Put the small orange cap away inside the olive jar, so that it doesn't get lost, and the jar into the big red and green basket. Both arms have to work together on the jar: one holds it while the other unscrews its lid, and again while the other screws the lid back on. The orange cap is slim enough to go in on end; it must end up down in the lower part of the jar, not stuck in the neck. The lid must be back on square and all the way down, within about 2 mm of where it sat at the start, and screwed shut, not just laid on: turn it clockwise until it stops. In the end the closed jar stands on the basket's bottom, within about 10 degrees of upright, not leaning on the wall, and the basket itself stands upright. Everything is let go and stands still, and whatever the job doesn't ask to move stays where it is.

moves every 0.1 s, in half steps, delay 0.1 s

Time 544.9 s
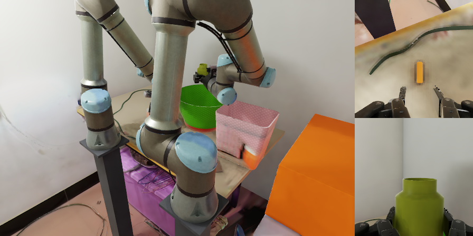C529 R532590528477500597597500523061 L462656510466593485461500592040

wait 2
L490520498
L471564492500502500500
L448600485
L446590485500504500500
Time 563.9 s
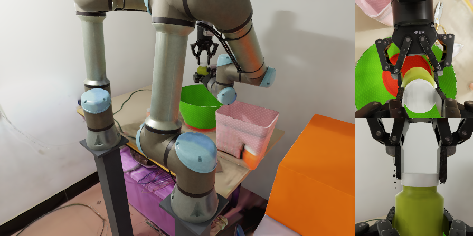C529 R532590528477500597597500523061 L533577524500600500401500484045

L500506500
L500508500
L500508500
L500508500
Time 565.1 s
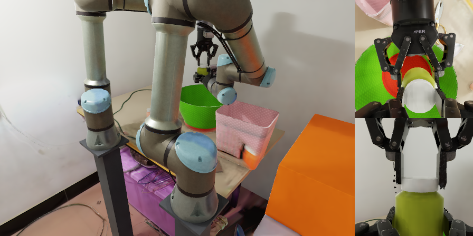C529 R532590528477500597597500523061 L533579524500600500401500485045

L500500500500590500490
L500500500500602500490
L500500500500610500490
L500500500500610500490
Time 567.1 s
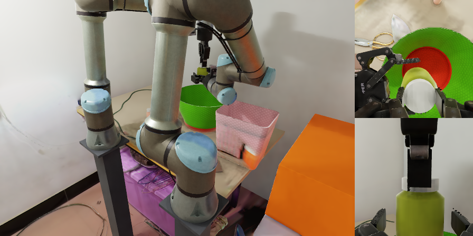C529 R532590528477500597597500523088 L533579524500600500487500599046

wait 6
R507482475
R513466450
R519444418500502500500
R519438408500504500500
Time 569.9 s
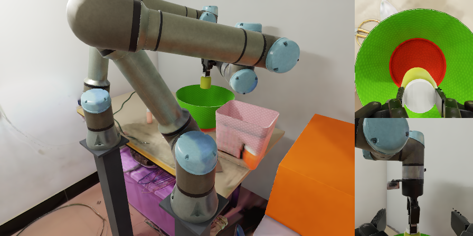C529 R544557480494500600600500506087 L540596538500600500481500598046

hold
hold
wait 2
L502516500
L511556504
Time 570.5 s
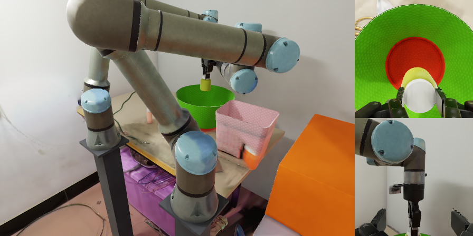C529 R544557480494500600600500506087 L540599540500600500480500598046

L517610508
L517660508
L509686506
L498692502
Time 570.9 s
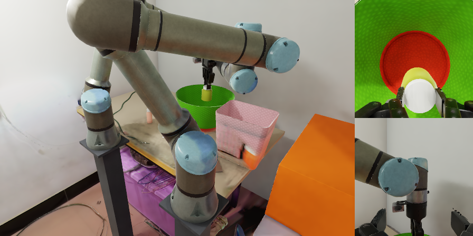C529 R544557480494500600600500506087 L543619541500600500480500598046

L486676497
L479642494
L483592494
L490542498
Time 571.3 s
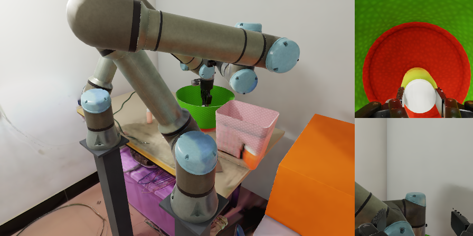C529 R544557480494500600600500506087 L541648540500600500480500598046

L496512499
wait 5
L500502500
L500504500
L500504500
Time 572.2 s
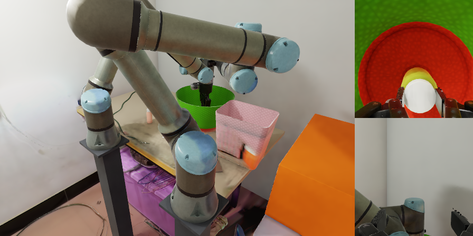C529 R544557480494500600600500506087 L540652540499600500480500598046

L500504500
hold
L500504500
L500504500
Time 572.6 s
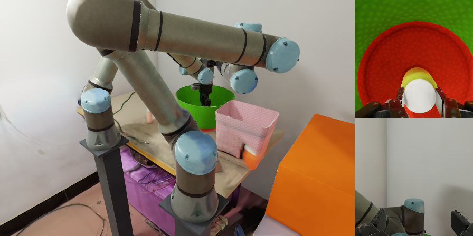C529 R544557480494500600600500506087 L540653540500600500480500598046

L500506500
L500500500
hold
L498498500
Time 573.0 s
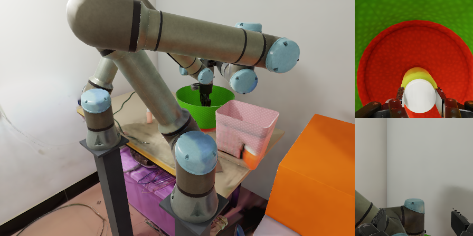C529 R544557480494500600600500506087 L541653540500600500480500598046

hold
hold
L502498500500500498523
L502498500500500498523
L502498500500500500523
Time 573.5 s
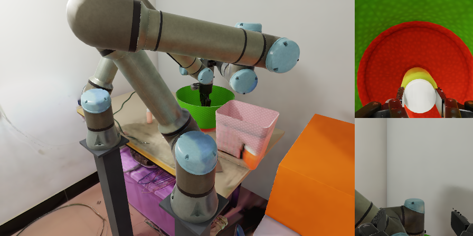C529 R544557480494500600600500506087 L540653540500600500480500598048

L500498500500500500518
L500498500500500500506
hold
hold
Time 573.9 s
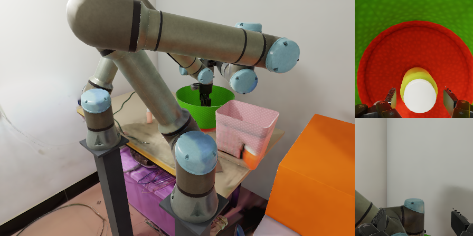C529 R544557480494500600600500506087 L540652540500600500480500598069

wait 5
L500466500
L500432498
L497394495
L494384491
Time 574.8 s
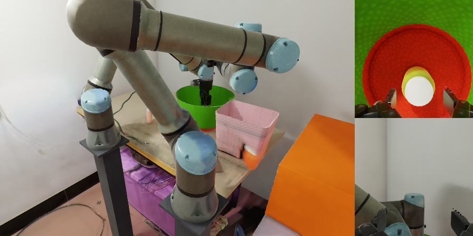C529 R544557480494500600600500506087 L540645540500600500480500598069

L489376485
L487376483
L482378478
L481378474
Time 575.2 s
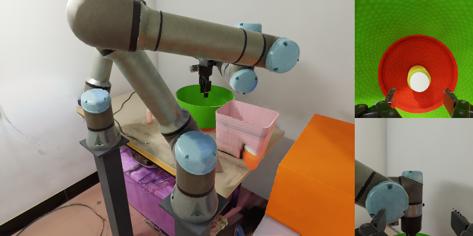C529 R544557480494500600600500506087 L538623537500600500480500598069

L479388473
L481400476
L489442485
L495476493
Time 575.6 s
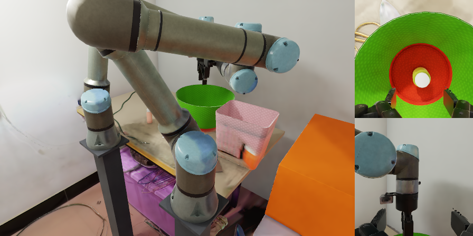C529 R544557480494500600600500506087 L534604533500600500480500598069

hold
hold
hold
hold
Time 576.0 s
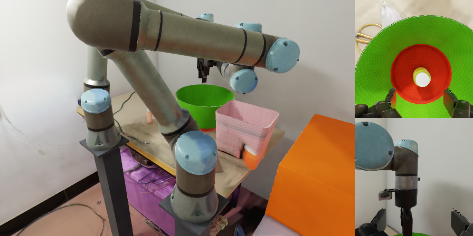C529 R544557480494500600600500506087 L534602533500600500480500598069

hold
hold
hold
hold
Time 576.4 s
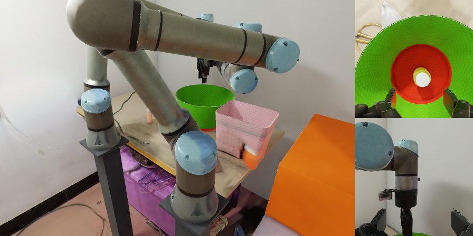C529 R544557480494500600600500506087 L534602533500600500480500598069

hold
hold
hold
hold
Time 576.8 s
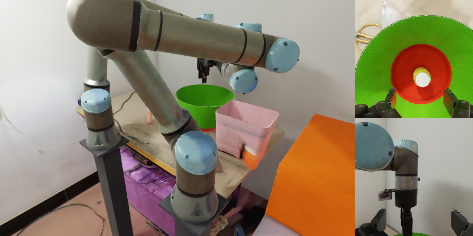C529 R544557480494500600600500506087 L534602533500600500480500598069

done
